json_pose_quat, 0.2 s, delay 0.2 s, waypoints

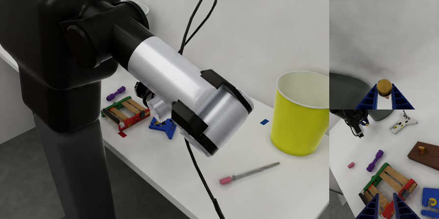R 228 -43 172, 39 81 -44, 64 -58 -50, 21. L 431 475 31, 30 38 -88, -78 63 1, 20. Camera -364 -746 822, 54 56 -62, 72 -70 -1
{"right": {"position": [0.228, -0.043, 0.172], "rotation": [0.400, -0.818, -0.224, -0.348], "gripper": 0.021}, "left": {"position": [0.431, 0.475, 0.031], "rotation": [0.223, -0.415, 0.875, 0.111], "gripper": 0.020}}

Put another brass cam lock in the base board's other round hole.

{"right": {"position": [0.228, -0.043, 0.171], "rotation": [0.401, -0.818, -0.222, -0.348]}, "left": {"position": [0.393, 0.382, 0.058], "rotation": [0.082, -0.157, 0.983, 0.045], "gripper": 0.005}}
